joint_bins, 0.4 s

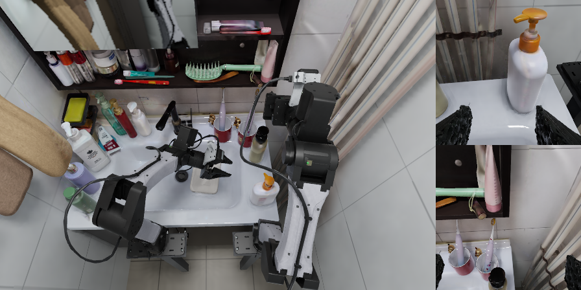R joints -10 64 108 -65 -4 -2, 265 -222 483, 93 -8 -37, -9 -100 0, 94. L joints -23 84 48 -20 65 52, 222 -71 172, -15 -93 -34, -99 15 1, 49. Camera -160 -32 946, 53 -1 -85, -2 -100 -1

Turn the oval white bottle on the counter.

128 128 128 128 128 128 255 104 154 154 117 129 146 136
